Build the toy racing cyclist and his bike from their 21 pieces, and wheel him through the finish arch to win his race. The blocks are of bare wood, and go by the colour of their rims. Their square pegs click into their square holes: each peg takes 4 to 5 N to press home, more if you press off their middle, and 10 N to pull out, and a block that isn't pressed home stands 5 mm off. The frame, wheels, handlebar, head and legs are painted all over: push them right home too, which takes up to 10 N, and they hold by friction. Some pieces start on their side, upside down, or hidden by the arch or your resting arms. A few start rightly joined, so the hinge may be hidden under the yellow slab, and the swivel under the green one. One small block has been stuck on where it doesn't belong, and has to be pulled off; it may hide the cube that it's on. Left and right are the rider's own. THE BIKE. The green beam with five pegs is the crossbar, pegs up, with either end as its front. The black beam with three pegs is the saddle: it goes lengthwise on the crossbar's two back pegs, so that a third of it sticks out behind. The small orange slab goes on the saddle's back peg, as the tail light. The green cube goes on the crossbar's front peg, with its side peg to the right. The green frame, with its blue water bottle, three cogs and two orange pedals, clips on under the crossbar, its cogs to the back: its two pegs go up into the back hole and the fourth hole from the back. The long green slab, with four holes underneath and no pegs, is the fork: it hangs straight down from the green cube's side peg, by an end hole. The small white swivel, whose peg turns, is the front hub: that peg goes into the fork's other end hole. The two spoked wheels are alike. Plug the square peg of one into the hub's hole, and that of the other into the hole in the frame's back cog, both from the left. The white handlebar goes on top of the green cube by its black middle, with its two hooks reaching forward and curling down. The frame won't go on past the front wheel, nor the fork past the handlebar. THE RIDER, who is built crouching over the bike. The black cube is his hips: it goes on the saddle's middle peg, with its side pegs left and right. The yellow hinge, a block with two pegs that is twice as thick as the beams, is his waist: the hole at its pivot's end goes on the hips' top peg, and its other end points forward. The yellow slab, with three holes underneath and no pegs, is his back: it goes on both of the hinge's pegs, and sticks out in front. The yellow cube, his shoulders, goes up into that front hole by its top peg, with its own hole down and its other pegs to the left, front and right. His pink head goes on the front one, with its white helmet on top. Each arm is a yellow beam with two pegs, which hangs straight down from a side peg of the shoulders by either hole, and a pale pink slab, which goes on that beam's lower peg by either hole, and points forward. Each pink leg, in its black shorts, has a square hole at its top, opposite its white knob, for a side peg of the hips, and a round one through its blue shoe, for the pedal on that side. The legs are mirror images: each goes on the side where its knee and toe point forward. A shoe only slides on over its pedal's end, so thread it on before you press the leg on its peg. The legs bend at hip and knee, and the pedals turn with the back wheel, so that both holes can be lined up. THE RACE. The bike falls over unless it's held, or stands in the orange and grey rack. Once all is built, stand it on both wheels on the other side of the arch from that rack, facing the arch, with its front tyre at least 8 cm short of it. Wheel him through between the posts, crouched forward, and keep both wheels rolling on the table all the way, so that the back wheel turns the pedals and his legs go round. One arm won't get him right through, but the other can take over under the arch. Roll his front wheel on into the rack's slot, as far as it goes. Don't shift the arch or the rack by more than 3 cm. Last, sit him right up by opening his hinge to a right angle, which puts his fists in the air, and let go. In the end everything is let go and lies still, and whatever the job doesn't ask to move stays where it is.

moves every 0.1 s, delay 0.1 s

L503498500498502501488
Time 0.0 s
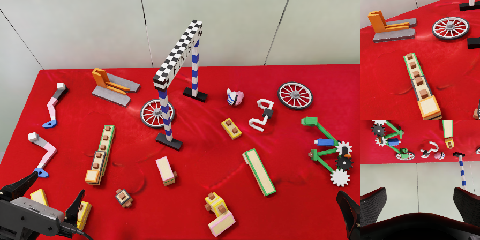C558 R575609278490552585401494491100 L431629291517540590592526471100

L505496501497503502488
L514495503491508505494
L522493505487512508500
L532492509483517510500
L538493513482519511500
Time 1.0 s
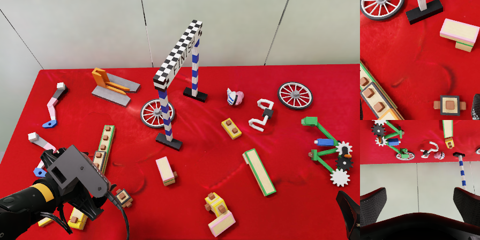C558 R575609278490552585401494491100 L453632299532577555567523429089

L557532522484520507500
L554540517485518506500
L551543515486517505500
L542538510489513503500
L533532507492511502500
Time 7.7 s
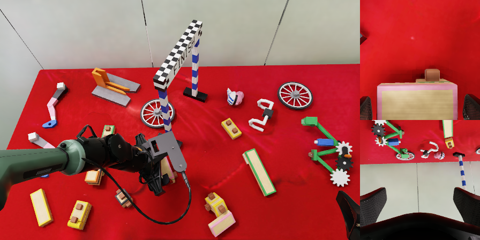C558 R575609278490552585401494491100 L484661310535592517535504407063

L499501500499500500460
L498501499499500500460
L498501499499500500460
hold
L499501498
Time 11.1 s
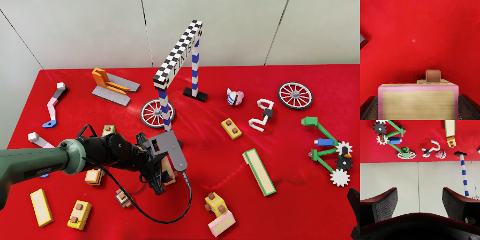C558 R577607280494551586400499494059 L484660311535592518536504407063

R535471555509507470500 L497477498502503502490
R532468562510504465500 L495483497504506505490
R515474567509495463500 L496491496508510509490
R501481570507488462500 L498496497511513511490
R479498567503478467500 L503497499516516512490
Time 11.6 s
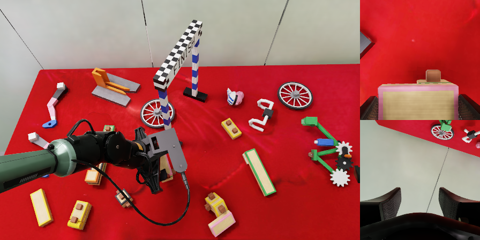C558 R587597303516539591408538500056 L484655309531593520528511405063

R464511563500472472500 L507495503520519512490
R452527554497468481500 L516490503523521509490
R446537548496467486500 L523486501524524506490
R442546534494465491500 L535482500522522499490
R441550524493463493500 L543480500520520493490
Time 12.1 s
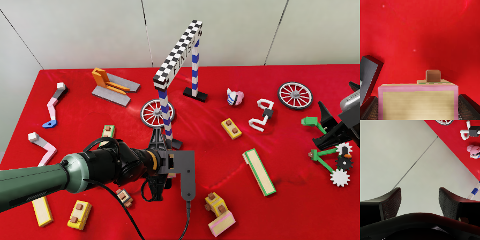C558 R571605327491537592431564467056 L489653309526589536495539408063

R439555506490461496500 L547477511514510481490
R438558492488461499500 L548475522509501472490
R440557475486461504500 L545472530503498467490
R443554464484462507500 L542470532500498464490
R450546454483464509500 L536475519495506468490
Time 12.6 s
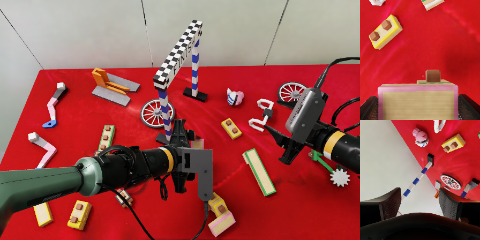C558 R547628327448551568462558428056 L507644316552570548502555417063

R455539448482467511500 L533480505493513473490
R465529452483473511500 L524489488489517480490
R473521457485479511500 L518496477487520486490
R480514471489487508500 L510501475487518491490
R483511481493492506500 L505503475487516495490
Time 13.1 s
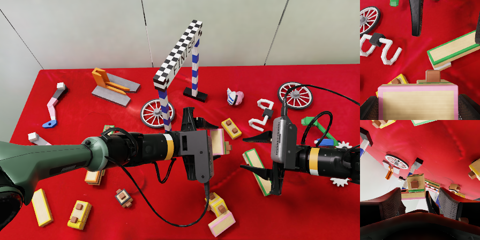C558 R532641310421553530490537408056 L518639317579554530504545411063

R488508490496496503500 L501503482490511497490
R490506494498497502500 L499502488493507498490
R494503496 L499501494496504499490
R496502496 L499500497
R498501497
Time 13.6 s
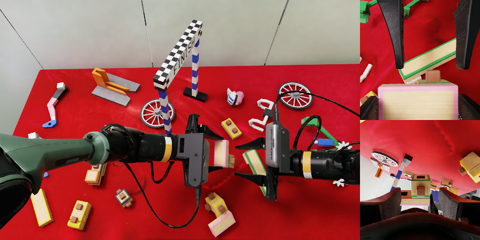C558 R529643307418552524493533406056 L519640311584553514494536407063

R498501497
R498501497
R498501497
R498502497
R498501497
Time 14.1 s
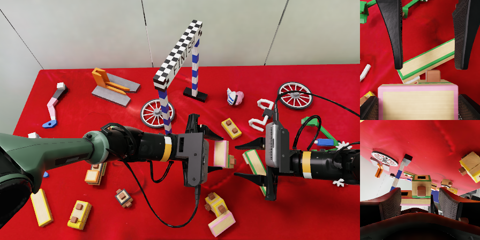C558 R529643307418552524494533406056 L519640311584552513493535407063

R499501497
R499501497
R499501497
R499501497
R499501497
R499501497
hold
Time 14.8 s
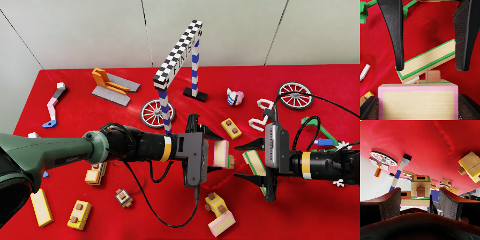C558 R528644307418552523494532405056 L519640310584552513493534406063

hold
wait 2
R498501501
R496502502499500499500
R491505504
R487508506499501498500
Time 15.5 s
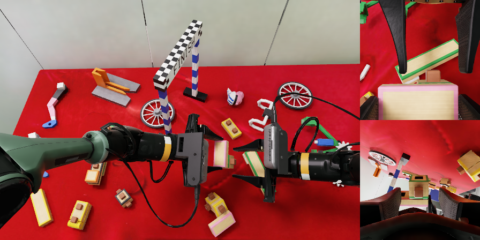C558 R527644306417551522494531405056 L519640310584552513493534406063

R486511509500502497500
R485511511501502497500
R489509511501501498500
R493506510
R497503508
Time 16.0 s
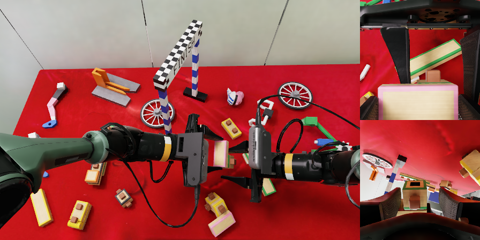C558 R521648307418553522494529405056 L519640310584552513493534406063

R499502506
R500501505
R501501505
R501501505
R501501505
R501500505
R501500505
R501500505
R501500505
R501500505
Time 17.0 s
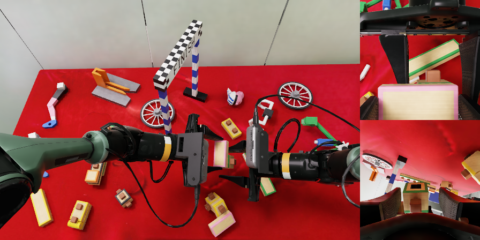C558 R520649308418553522494529405056 L519640310584552513493534406063

R501500503
hold
hold
hold
R500500500501500500460
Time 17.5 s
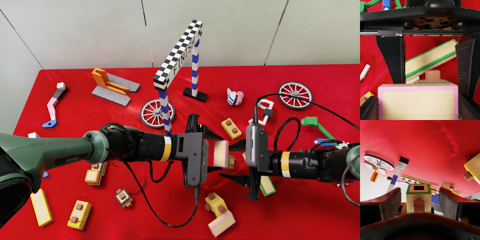C558 R520649309418553522494530405056 L519640310584552513493534406063

R500500500501500500460
R500499500501500500460
R500500500500500500470
R500500499500500500470
R500500499500500500470
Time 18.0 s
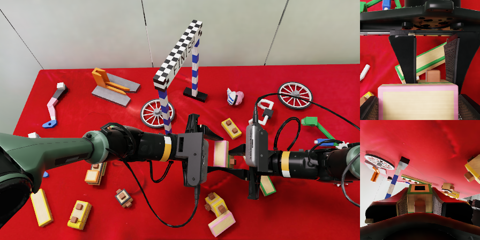C558 R520649309419553523494531405031 L519640310584552513493534406063

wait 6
R507508501498502496490 L501493501501500498490
R514517502497504492490 L502486501501500496490
R519523503496506490490 L503481501501501494490
R523528502494507487490 L503476501501501493490
R526532502494507486490 L504472500502501492490
R530536502493508484490 L505469500502502491490
R534540501492509482490 L504468501502502491490
R538544501491510480490 L504467501502501490490
R524529497494504487490 L505472498501501491490
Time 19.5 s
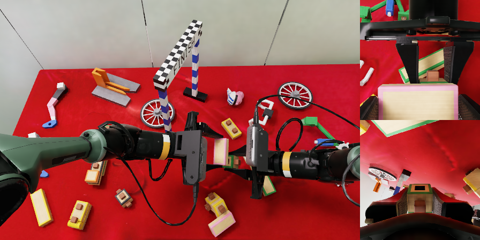C558 R528658310430567525491527404031 L520634311587547513494537407063

R506508498500499496490 L503487495498501495490
R499500499500499501490 L503491497499501497490
R498499499498501503490 L503491498500501497490
R500501499496503503490 L501493501501500498490
R502502499495504502490 L499495503502499499490
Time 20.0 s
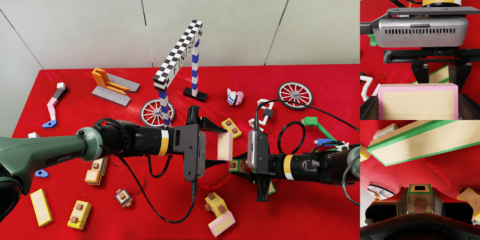C558 R530660310432569525491527404031 L520631311589543512495537407063

R503503499497503500490 L499499503501499500490
R503504499499500499490 L498501501500499501490
R501502499501498499490 L500500499
R499499499503496499490 L501499497498500500490
R498499499501498501490 L501497498499500499490
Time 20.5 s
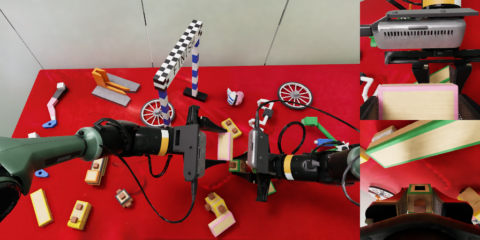C558 R530660310433569525491526404031 L520631311589543512495537407063

R498498499499500503490 L501494499500500498490
R500500499497503503490 L500495501502500499490
R501501499495504502490 L499497503503499500490
R501502499497502501490 L499498502502500500490
R501501499499500500490 L500498500500500500490
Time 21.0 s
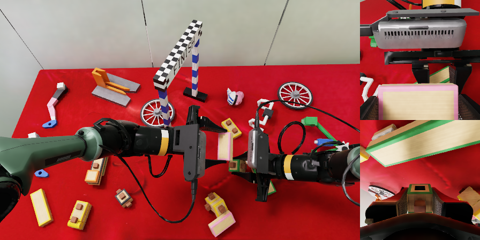C558 R530660310432569525490526404031 L520630311589543512495537407063

R501501499
R501501499
R501501499
hold
hold
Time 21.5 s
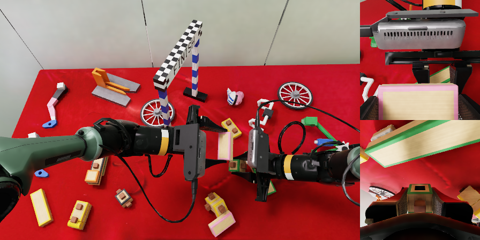C558 R530660310432569525489525404031 L521630311589543512495537407063

R501501499
hold
hold
hold
hold
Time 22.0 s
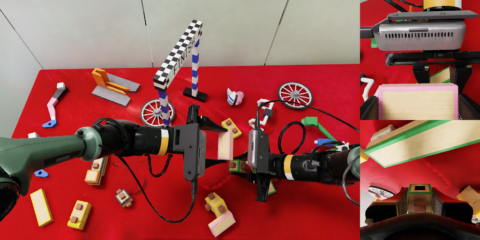C558 R530660310432569525490525404031 L520630311589543512495537407063

hold
hold
R504498502500502501490 L503503508501496501490
R507495504500504501490 L506505516501492501490
R520489512500511503490 L510516533500481505490
R532482518501517505490 L514527545499473508490
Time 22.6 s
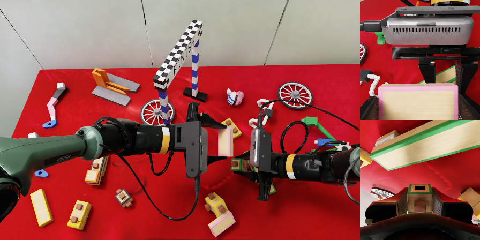C558 R533659312433569528486525404031 L522630316587544520502538408063

R540482524500523506490 L509546544495468516490
R542484526499524506490 L503558538491467521490
R535490523498521505490 L495564522488471526490
R528493521498519504490 L489565509485474529490
R518493517499513502490 L485549503483475526490
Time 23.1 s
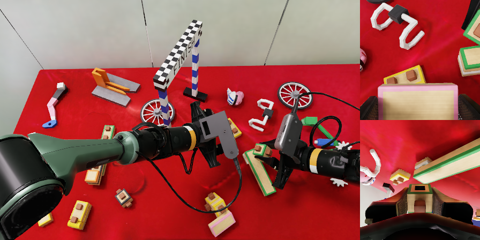C558 R548656320440567544460522411031 L523649330560566545529534411063

R513494514500509501490 L482533501482475522490
R507494510501505501490 L487519492479477514490
R504494508501503501490 L493513483476480508490
R502494506501503501490 L500513476477486503490
R502495506 L504513473480491501490
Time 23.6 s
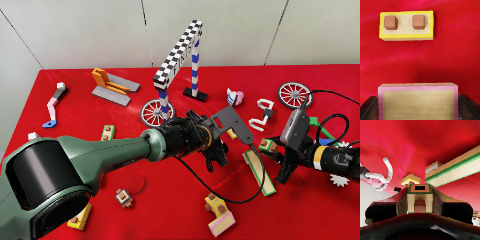C558 R551656322444568547452520414031 L519658330528588538553519417063

R502495505 L504518479486496500490
R501495505 L504522485491498500490
R501495505 L503525491496500500490
R501495505 L502525494
R501495505 L502521496
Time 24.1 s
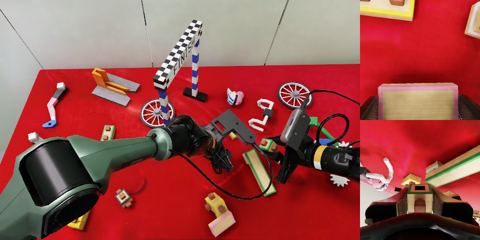C558 R551656323444568547452520415031 L520664324526593527559506419063

R501495505 L502518496
R501495505 L501513495
R501497504 L500509495
R501498502 L500507495
L500507496
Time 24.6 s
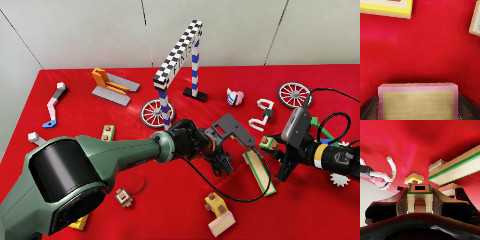C558 R552655324444567549450520416031 L520667324527593527559506419063

L500507496
L500507496
L500507495
L500507495
L500506496
L500505497
L500505497
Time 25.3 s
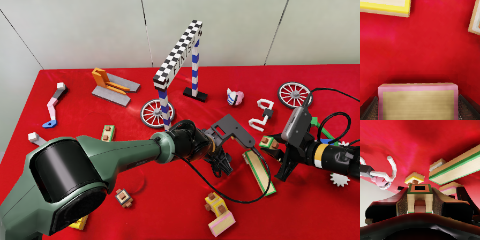C558 R552655324444567549450521416031 L520668324527593526558506419063

L500505497
L500505497
L500505497
L500504497
L500504497
L500503498
L500502498
L500501499
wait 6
L500501499499500501519
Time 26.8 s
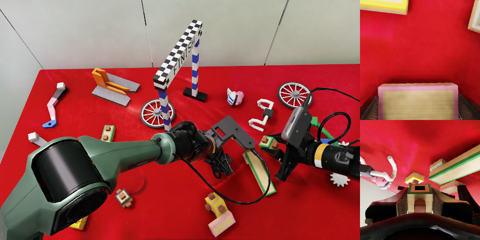C558 R552655324444567549450521416031 L520669323527593526558506419063

L500501499499500501519
L499500500500500500515
L500499500
hold
hold
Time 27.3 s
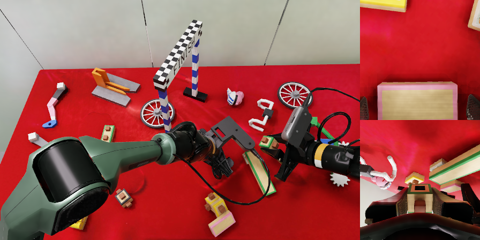C558 R552655324444567549450521416031 L520669323527593525558506419080

L499495500
L498491499
L495480497
L493470496
L494462497501500499500
L496460498501500498500
L502454504503499495500
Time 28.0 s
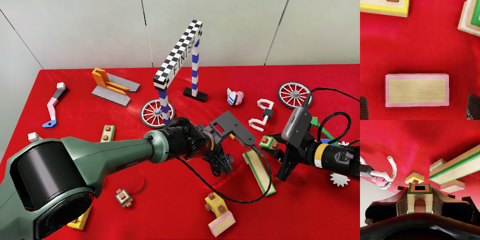C558 R552655324444567549450521416031 L519660322528592527559506419080

L508450510505499492500
L514436518508498488500
L517424523510497485500
R497499507502499497490 L515415524511496483500
R494497515503498493490 L512411523512496482500
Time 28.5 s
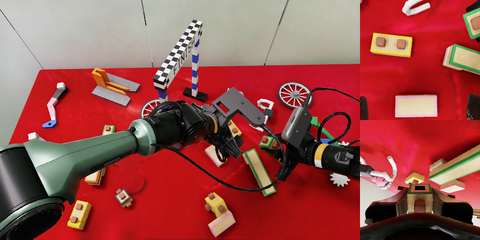C558 R552655324444567549450521416031 L525634328542583537560505420080

R481491530507497487490 L506412523511495482500
R470486542510497482490 L502415523510495482500
R454485533507498481490 L498428521508494485500
R443487519503499482490 L496439519507495487500
R438496489496499482490 L495458513505496491500
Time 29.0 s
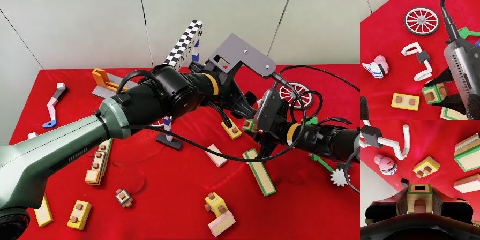C558 R536650336456572553463539416031 L528604336556566551565503424080

R438504468492499482490 L495471510503497494500
R446508449489501483490 L496482507502497496500
R454508439489503484490 L497487505501498497500
R463511437486503484490 L497489504501498497500
R469512438484503484490 L497489504501499498500
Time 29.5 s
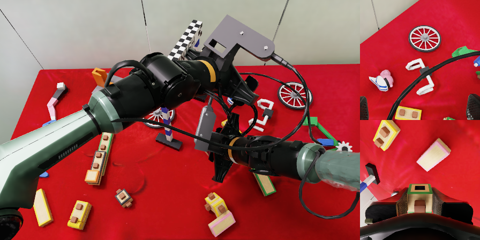C558 R513650319472585544475538411031 L527599337557563553567502426080

R469519444480498483490 L497489504
R468527447477492480490 L497489504
R463528452474488482490 L497490503
R460526455473488485490 L497491503
R464520476477497489490 L497491503
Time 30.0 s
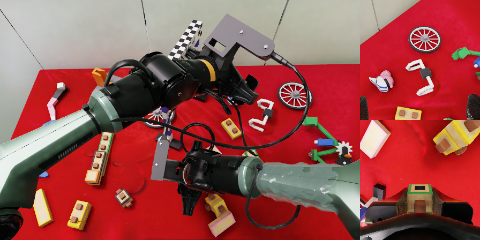C558 R497656299490598519486517402031 L527599338557563553567502426080

R469515496481505491490 L497490503
R481513511487511493490 L497490503
R490513517491513494490 L497491503
R498518512494510495490 L497491503
R501521506496507496490 L497491503
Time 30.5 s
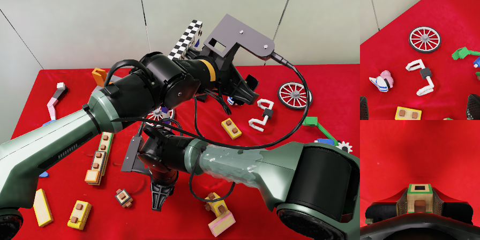C558 R484661300498600500480500402031 L527599338557563553567502426080

R503524500497503497490 L497490503
R503524498497502498490 L497490503
R503520498 L498492503
R502517497 L498493503
R503512496 L498493502
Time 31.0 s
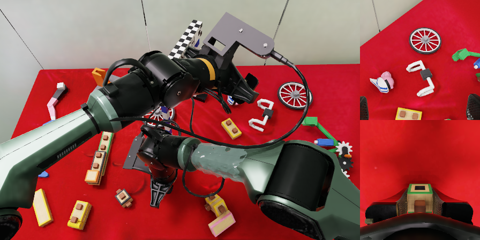C558 R484668302500600499476499403031 L527598338557562553567501426080

R504509496 L498494502
R504508496 L498494502
R504508496 L498494502
R504508496 L498494502
R504507496 L498494502
R504507496 L498494502
R504506497 L498495502
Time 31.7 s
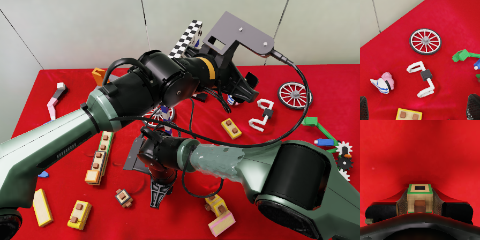C558 R484669301500600498476498403031 L527597338558562553567501426080

R504505497 L498497501
R504505497
R503504498
R502503498
R501503499
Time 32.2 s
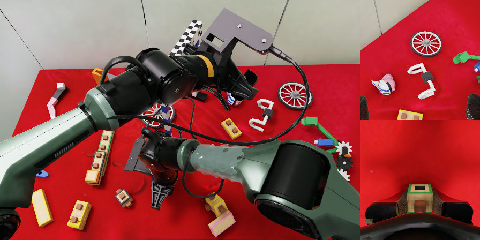C558 R484670301501600497476498403031 L526597339558561554568501426080

R501503499
R501502499
R501502499
R501502499
R501502499
R501502499
R501502499
R501501499
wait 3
R501501499500500500519 L498493504501499499500
R500500499500500500519 L495486509503498499500
R500500500500500500515 L488468518506496497500
L482453526509495496500
L478449527511494496500
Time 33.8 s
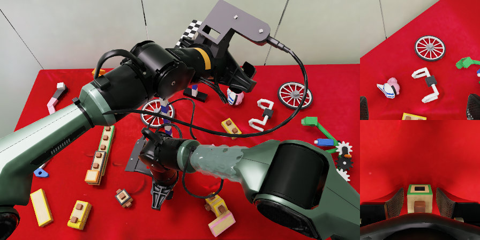C558 R485671301501600497476497403049 L524589343557558558570501429080

L478452524511495497500
R500496500 L484468516508496499500
R499492500 L490480511505498500500
R500481500 L495491505503499501500
R499469500 L498496503
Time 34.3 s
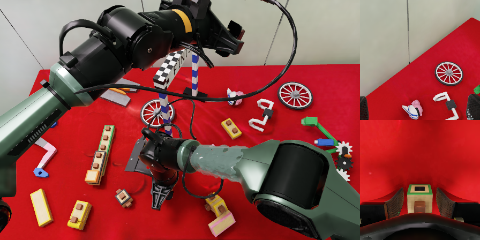C558 R485670301501600497475497403049 L517576350556550566574505433080

R498458501 L499498502
R498453501 L500498501
R500452501503497501500 L500498501
R502452500504495502500 L500498502
R505447500509489504500 L500498502
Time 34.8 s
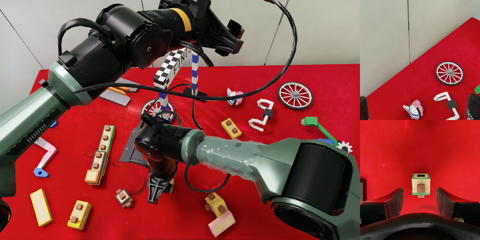C558 R484656301500600498475498403049 L517576350556550566574506433080

R507441500513484505500 L500498502
R513434500518479506485 L500498502
R520430501521477506485 L500498502
R533443511521485503492 L500498501
R541457523520493502500 L500498501
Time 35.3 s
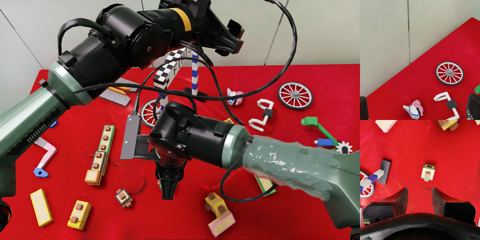C558 R490632302490598515496515401035 L517576350556550566574506433080

R554479535516505499500 L500498502
R564493543513514497500 L500498502
R572502543512520497500 L500498502
R576504540511523497500 L500498501
R579505534511523497500 L500498501
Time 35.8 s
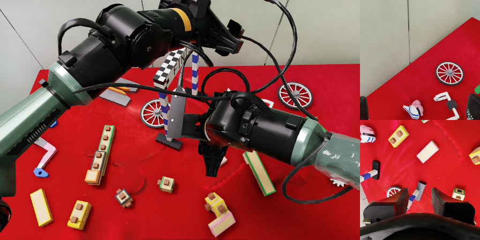C558 R514627316497594534485533407034 L517576350556550566574506433080

R580505529511523497500 L500498502
R581507520510522497500 L500498502
R581510514509522497500 L500498502
R577520506504522495500 L500498502
R573528500500522494500 L500498501
